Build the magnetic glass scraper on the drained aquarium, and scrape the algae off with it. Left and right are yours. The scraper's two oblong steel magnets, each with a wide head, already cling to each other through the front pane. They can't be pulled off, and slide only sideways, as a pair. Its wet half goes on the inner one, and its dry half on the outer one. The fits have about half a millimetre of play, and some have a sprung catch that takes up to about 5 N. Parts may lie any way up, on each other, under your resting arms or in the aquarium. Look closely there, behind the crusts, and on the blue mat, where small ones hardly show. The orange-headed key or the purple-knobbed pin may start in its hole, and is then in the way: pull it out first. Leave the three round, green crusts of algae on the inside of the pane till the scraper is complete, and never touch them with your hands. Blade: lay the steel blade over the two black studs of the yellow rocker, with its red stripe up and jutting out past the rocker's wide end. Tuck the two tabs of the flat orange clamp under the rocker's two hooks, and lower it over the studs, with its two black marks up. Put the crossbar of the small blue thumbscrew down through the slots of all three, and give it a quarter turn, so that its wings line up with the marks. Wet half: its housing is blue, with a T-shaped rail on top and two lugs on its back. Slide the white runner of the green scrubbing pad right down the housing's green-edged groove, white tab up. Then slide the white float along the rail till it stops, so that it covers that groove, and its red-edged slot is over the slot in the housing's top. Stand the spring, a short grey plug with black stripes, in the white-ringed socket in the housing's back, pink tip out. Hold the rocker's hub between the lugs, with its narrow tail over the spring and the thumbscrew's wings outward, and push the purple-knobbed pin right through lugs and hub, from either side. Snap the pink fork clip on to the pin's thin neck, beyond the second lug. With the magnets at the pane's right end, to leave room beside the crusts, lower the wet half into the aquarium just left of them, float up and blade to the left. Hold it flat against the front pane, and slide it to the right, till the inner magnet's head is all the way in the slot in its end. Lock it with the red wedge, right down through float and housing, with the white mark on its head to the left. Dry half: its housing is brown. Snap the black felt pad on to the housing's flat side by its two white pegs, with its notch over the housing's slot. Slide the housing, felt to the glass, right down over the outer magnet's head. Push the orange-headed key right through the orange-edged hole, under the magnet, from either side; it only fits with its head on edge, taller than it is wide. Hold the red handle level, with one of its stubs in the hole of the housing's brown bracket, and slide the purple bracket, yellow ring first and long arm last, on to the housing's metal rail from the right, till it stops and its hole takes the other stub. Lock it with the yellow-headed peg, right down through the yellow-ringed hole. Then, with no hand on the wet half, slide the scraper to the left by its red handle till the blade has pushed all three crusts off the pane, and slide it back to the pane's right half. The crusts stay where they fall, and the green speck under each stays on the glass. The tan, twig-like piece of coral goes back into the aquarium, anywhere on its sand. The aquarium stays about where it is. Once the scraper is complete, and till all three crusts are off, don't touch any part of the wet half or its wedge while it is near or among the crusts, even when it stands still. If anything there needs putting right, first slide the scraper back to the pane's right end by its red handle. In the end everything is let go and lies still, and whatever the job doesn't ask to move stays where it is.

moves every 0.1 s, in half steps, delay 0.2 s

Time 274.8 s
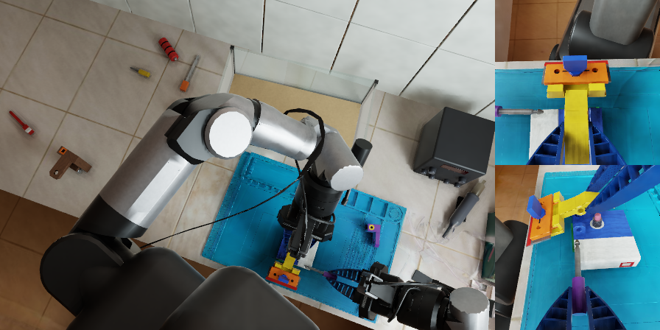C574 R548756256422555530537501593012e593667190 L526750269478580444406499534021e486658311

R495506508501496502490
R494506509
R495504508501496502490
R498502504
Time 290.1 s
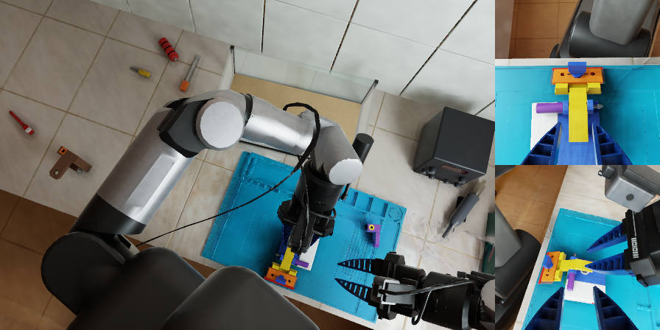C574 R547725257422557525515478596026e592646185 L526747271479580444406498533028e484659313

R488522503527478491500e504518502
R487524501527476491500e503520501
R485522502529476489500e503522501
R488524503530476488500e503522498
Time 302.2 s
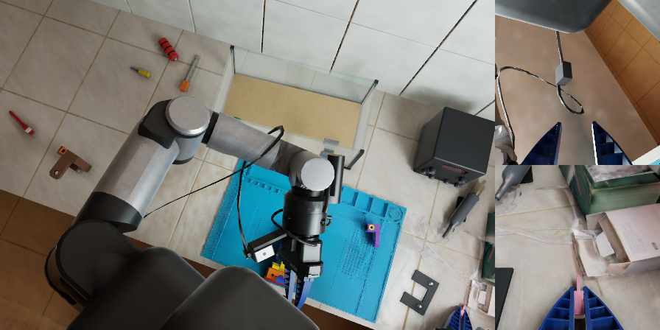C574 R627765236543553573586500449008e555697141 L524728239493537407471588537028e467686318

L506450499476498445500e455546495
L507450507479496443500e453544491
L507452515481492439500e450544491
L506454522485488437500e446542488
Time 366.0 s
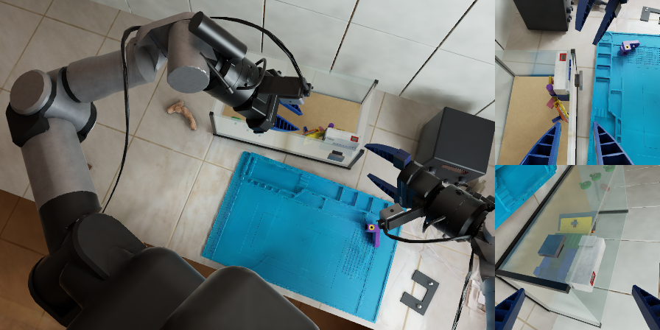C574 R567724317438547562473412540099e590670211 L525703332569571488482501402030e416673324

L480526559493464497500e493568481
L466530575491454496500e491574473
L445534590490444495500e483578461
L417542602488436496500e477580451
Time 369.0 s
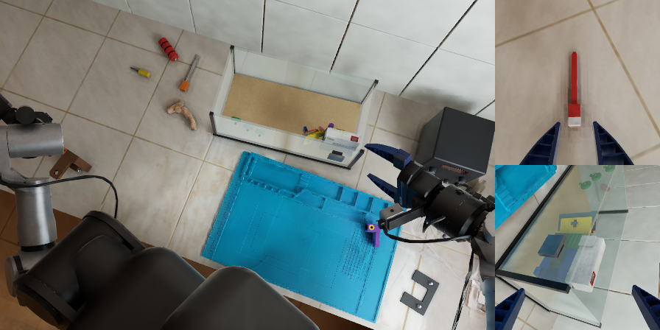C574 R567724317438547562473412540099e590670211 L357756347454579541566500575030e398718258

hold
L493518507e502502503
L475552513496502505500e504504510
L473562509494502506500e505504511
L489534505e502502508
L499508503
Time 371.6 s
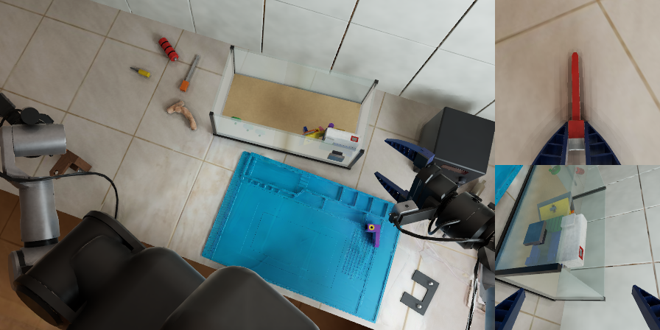C574 R577722317441534573507412546099e589676208 L353765350452578539567504574013e399719260

hold
hold
hold
hold
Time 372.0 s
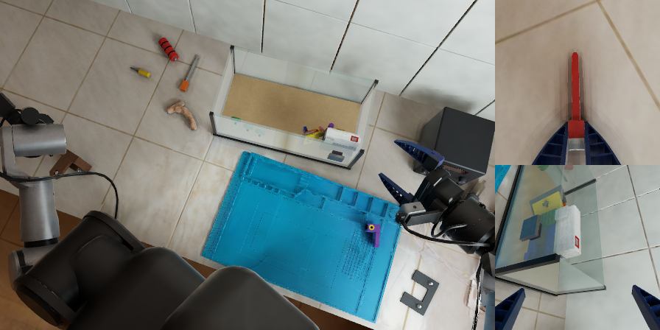C574 R578722317441533574509412546099e589678208 L353765350452578539567504574013e398718260

L500460500
L500420500
L494432509
L494474506
L498496501
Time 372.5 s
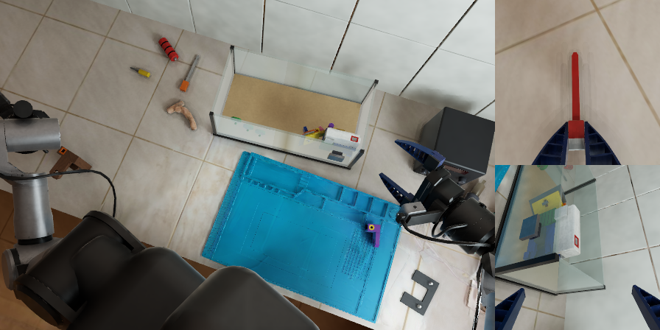C574 R578722317441533574509412546099e589678208 L353756350452579539567504574013e397717261

L498496501
L498496501
L498496501
L498496501
L498496501
L498496501
L498496501
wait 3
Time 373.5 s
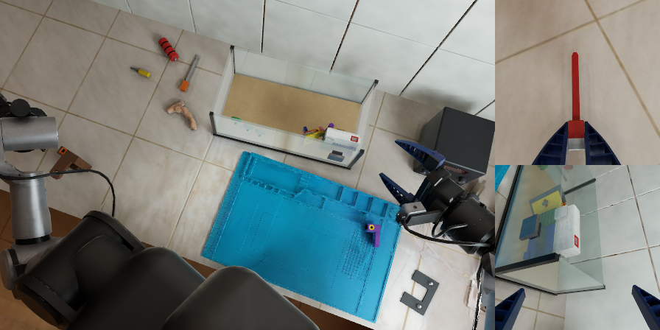C574 R578721317441533574509412546099e589678208 L353756350452579539567504574013e396716262

L515500512503502498490e502502503
L558502544509506488490e507504519
L623502586515512474490e513506544
L684490620521520461490e520506567
L737472631522526451490e528504584
L779446627520530445490e535498596
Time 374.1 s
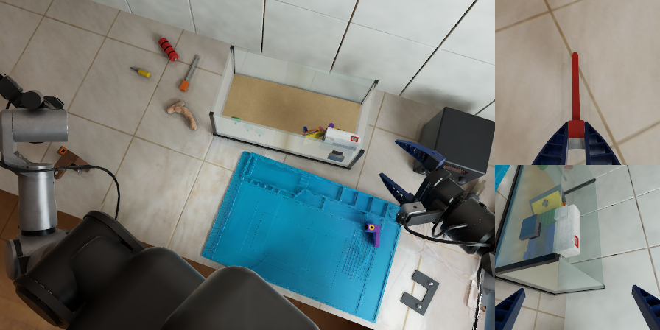C574 R578721317441533574509412546099e589678208 L376756365470581550571484569013e399717269

L809418606518534442490e541490606
L823394572513538441490e548480609
L690430531506524468490e531484566
L684420505503524470490e532476565
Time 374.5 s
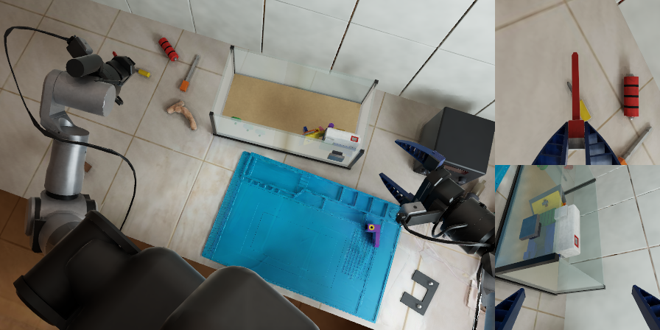C574 R578721317441533574509412546099e589678208 L438741386518577561568446549013e406715288

L746388476494532456490e544460588
L775356444494542456490e554444600
L730368416489540467490e551434591
L688384397484536477490e548430578
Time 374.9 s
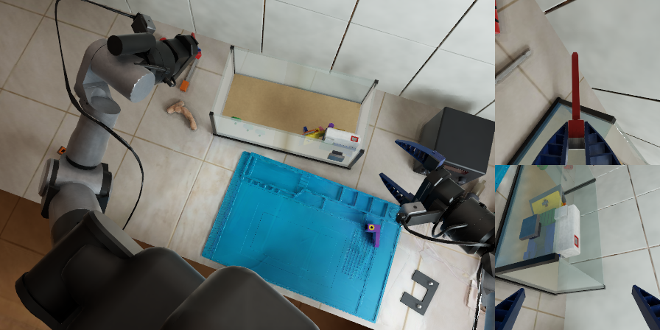C574 R578721317441533574509412546099e589678208 L483719381550569551559429538013e414708304

L644402391483530487490e543428567
L608420394484526493490e535430554
L575440407487520498490e527436540
L547458424489514502490e520448530
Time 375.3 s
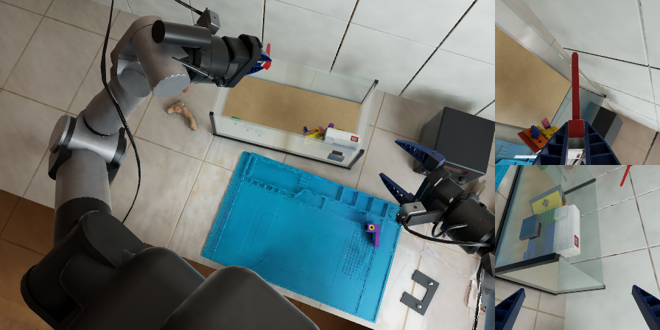C574 R578721317441533574509412546099e589678208 L516699358569567528558426536013e423695318

L529472445492510502490e514460519
L516484469495506503490e507474512
L505494490e503488505
hold
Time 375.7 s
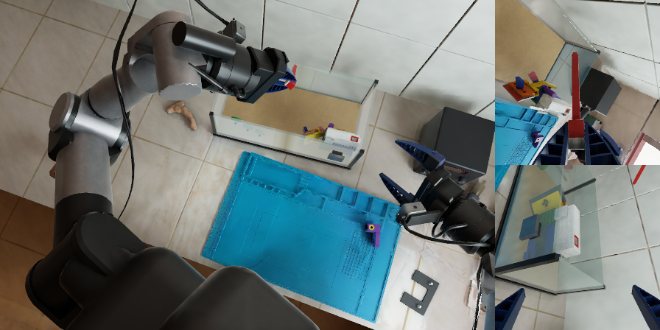C574 R578721317441533574509412546099e589678208 L523692346570569518561429536013e426686323

hold
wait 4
L506502499496496498490e504502500
L522504498482490494490e517506501
L544510494467484492490e539510502
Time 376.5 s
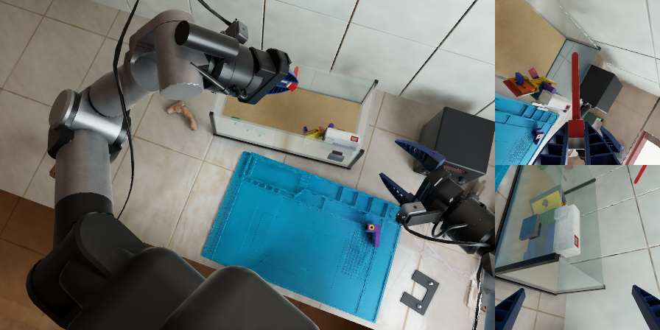C574 R578721317441533574509412546099e589678208 L523692346569570518561430538013e428686324

L565516488452478490490e559512504
L582520480441474492490e571510501
L592524470437474496490e582506499
L597524459436474499490e586502494
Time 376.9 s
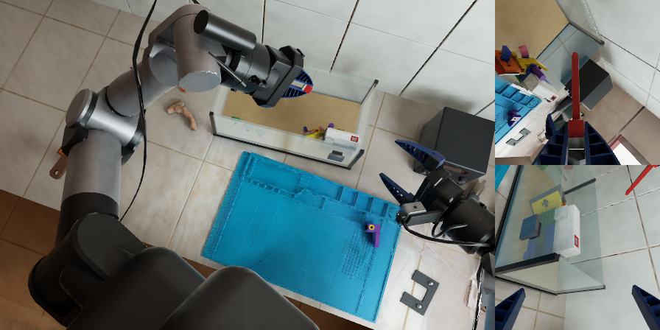C574 R578721317441533574509412546099e589678208 L535696344571570506548445569013e438687324

L595526451439476504490e585500490
L587524447446478507490e579496487
L574520448456482508490e567494487
L556516457467486508490e551494488
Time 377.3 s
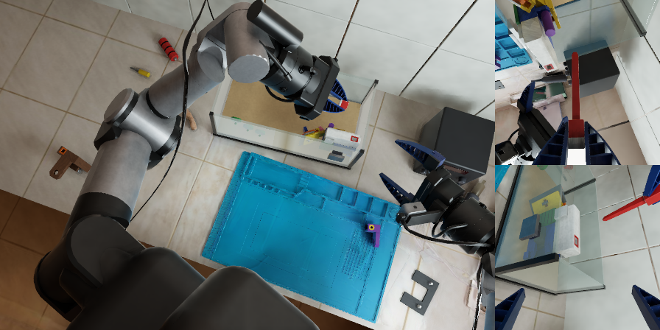C574 R578721317441533574509412546099e589678208 L554701335570570489532484593013e453687323

L534510472480492505490e531494493
L516504488494498501490e512498497
L505500497
hold
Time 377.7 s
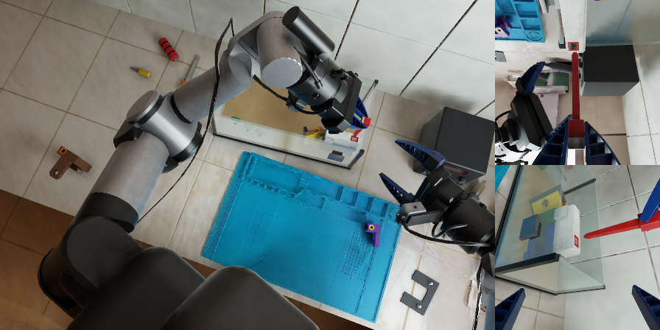C574 R578721317441533574509412546099e589678208 L561704330568571482525500597013e461686321

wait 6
L499506498e499504498
L501514497e498510497
L501518497502500499490e496512498
L499510498e496508498
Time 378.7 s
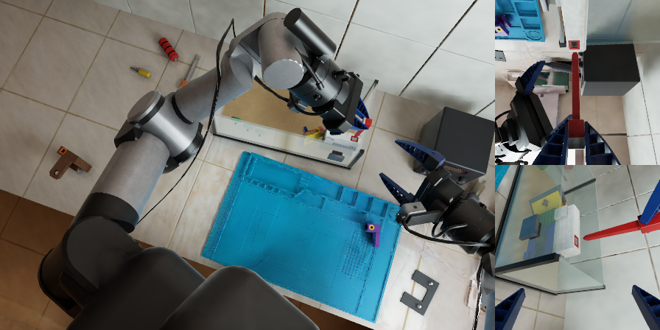C574 R578721317441533574509412546099e589678208 L562705329568571482525500597013e461686321

L497504499
hold
hold
hold
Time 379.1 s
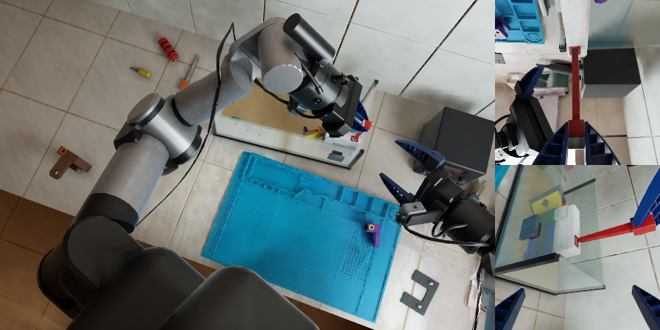C574 R578721317441533574509412546099e589678208 L562706329569571483525499597013e461688320

L500506500
L500508500
L500510500
L500510500
L500508500
L500508500
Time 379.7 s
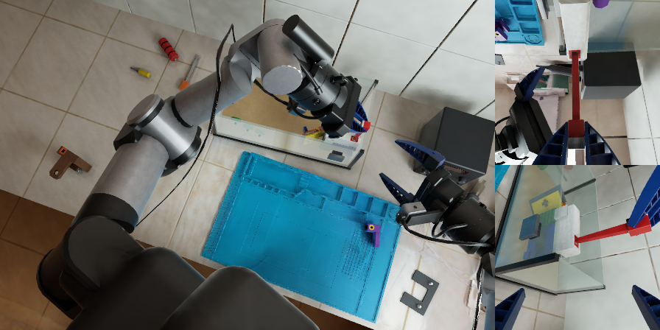C574 R578721317441533574509412546099e589678208 L562708329569571483525499597013e460689320

L500510500
L500512500
L500512500
L500508500
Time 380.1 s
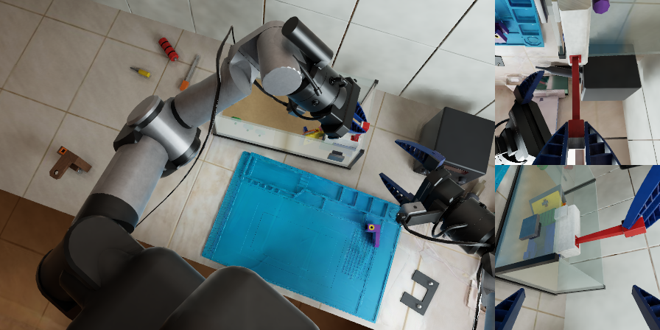C574 R578721317441533574509412546099e589678208 L562709329569571483525499597013e460689320

L500508500
L500510500
L500512500
L500512500
